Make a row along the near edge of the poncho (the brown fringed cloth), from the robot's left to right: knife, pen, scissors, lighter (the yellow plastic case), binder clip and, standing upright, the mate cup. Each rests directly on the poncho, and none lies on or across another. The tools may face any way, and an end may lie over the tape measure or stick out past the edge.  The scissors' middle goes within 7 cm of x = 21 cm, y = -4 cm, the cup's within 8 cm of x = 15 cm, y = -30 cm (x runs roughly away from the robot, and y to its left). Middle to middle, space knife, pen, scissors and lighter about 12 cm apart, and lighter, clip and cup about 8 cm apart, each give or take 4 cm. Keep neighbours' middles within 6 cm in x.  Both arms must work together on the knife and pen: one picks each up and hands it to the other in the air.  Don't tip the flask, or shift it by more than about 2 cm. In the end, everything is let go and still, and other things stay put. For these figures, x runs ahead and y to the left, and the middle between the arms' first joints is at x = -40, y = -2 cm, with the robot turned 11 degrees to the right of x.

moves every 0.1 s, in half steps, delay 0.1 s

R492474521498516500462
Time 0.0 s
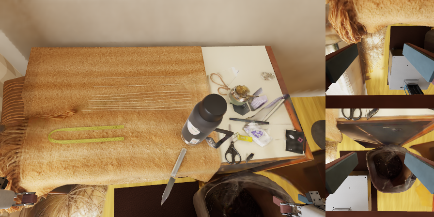C565 R615669249498595533600500507079e636660175 L410670245500600499600501508078e409649183

R486448541496534500462 L494496499
R487460533498522502470 L494496499
R493486511500504502490 L496496502
L498496502
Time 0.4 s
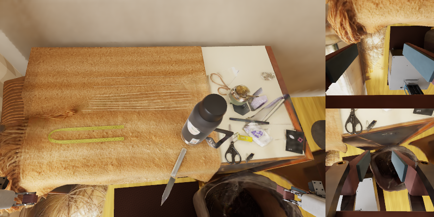C565 R613662254501595531600501493039e631657185 L410670245500600499600501508078e409649183

L498498500
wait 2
R492506505500502500500e494500501
R460518521495508506500e473500512
R414534537491514511500e446498523
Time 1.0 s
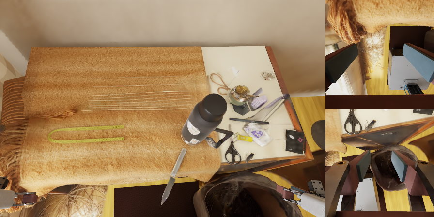C565 R612663255501595530600501491039e629657186 L410670245500600499600501508078e409649183

R373544549489516513500e421494533
R339552552487518511500e402488538
R315554548488520505500e390482538
R304552537490520499500e384474536
